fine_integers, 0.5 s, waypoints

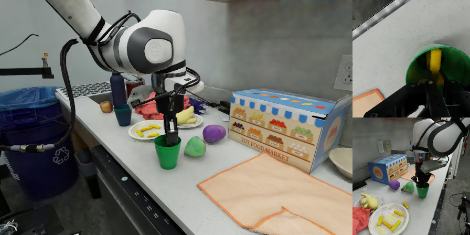R 489 34 61, 0 0 -100, 60 80 0, 12. Camera 163 -340 351, 63 68 -37, 73 -69 -2
48912,3365,6142,9855,29804,-8,1234

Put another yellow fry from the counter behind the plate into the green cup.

48787,3365,5563,9880,29814,-50,32
